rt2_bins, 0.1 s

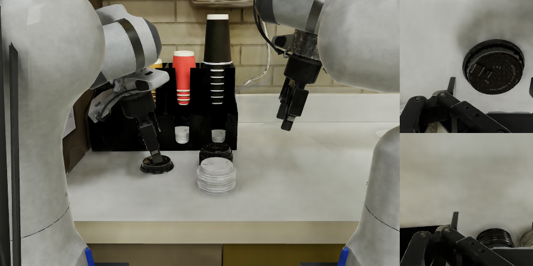R 440 -179 102, 3 25 -97, -100 9 0, 87. L 408 133 36, 6 -24 -97, 97 26 0, 87. Camera -322 14 352, 94 1 -34, 1 -100 -1

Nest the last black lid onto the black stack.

0 128 128 128 128 128 128 0 128 128 126 128 128 128 0
